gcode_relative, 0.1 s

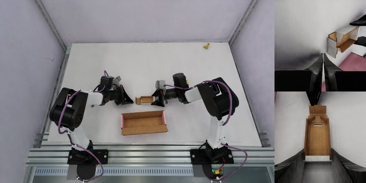R 310 -30 18, 0 95 -31, 100 0 0, 45. L 306 94 16, 34 -70 -63, 1 -67 75, 0. Camera -167 21 946, 50 4 -87, 0 -100 -4

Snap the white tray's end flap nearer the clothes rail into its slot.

T1 G91 G1 X0.0 Y0.0 Z0.0 A0.0 B0.0 C0.0 S38.2
T2 G91 G1 X-0.1 Y-3.0 Z-0.3 A-0.2 B-0.1 C0.2 S0.0
